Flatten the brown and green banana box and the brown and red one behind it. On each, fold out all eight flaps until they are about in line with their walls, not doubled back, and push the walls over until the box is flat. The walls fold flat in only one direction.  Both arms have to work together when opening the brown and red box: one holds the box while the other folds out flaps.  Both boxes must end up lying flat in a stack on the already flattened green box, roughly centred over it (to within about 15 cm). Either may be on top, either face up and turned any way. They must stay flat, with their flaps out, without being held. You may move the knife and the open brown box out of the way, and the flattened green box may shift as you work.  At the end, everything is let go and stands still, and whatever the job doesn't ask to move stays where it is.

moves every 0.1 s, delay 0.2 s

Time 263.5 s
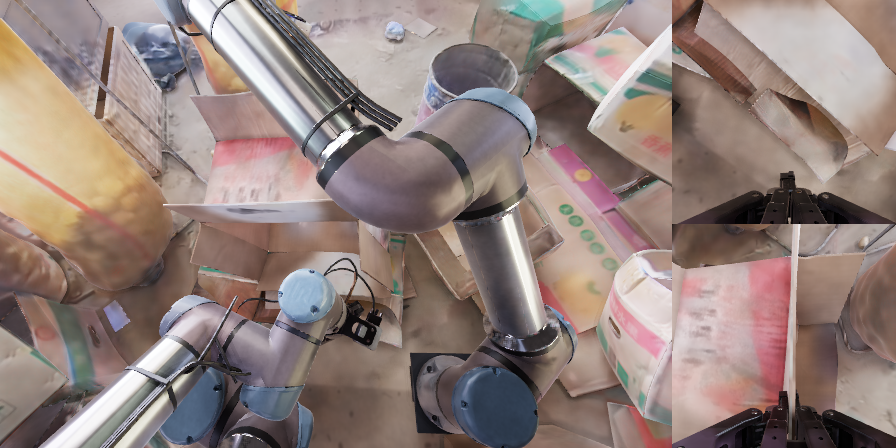C565 R458618387506598483503517598005 L497680260509600497581494558000

L507535477524508525500
L502534479526513523500
L499532480528517521500
L498532482528519519500
L498532484527519517500
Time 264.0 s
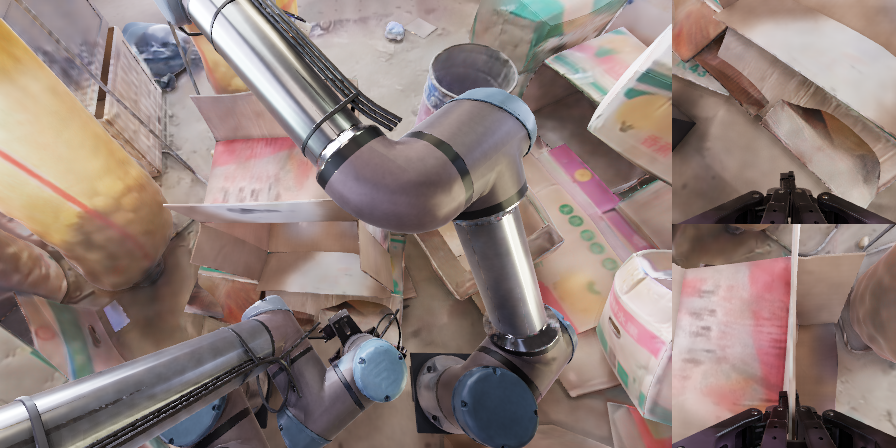C565 R458618387506598483503517598005 L499690254485597520585502552000

L501537491526518514500
L504543496526516511500
L507549501525514509500
L508553505525513507500
L509555507524513506500
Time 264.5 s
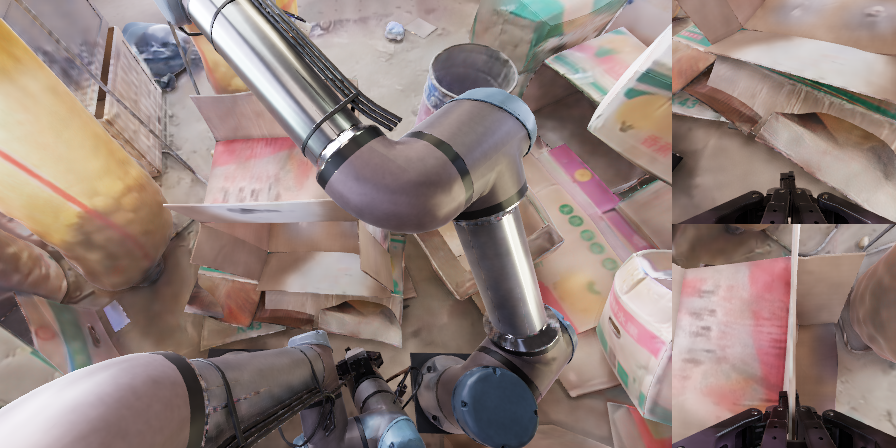C565 R458618387506598483503517598005 L499703251478583551593503536000

L509556508524512505500
L508548507520510504500
L506539506517508503500
L504526504511506502500
L502516502507504501500
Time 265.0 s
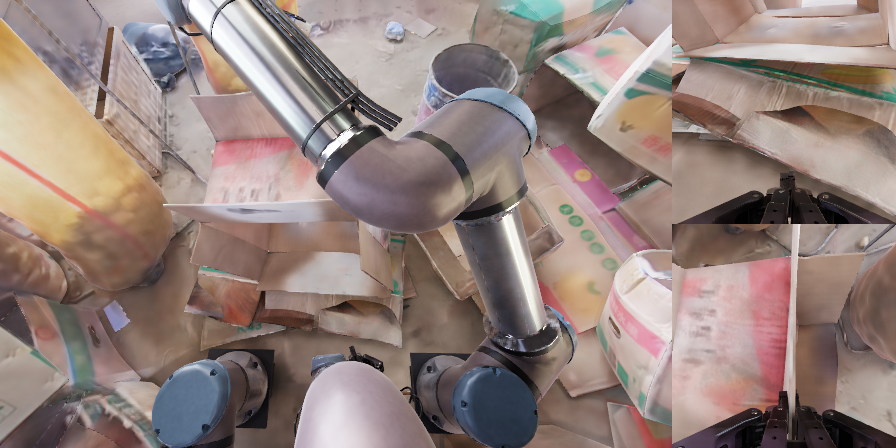C565 R458618387506598483503517598005 L502718253481568571597500525000

L501508501504502501500
L501504501
L500501500
hold
hold
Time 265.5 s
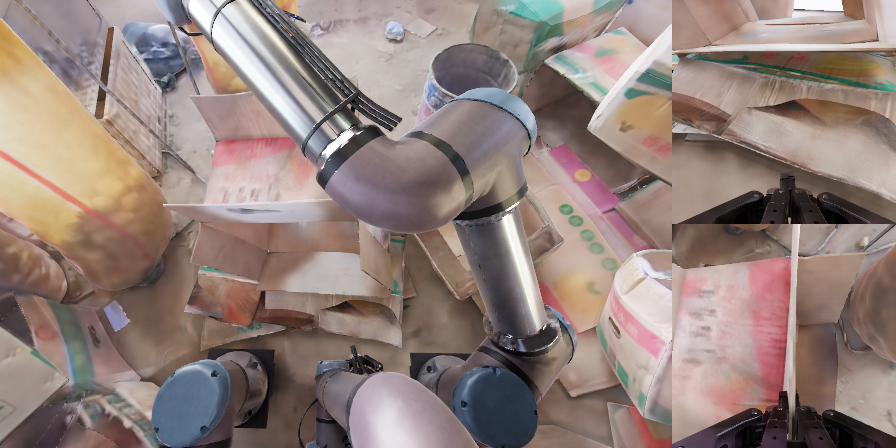C565 R458618387506598483503517598005 L503721253483565574597500523000

hold
hold
hold
L500502501
L501504501
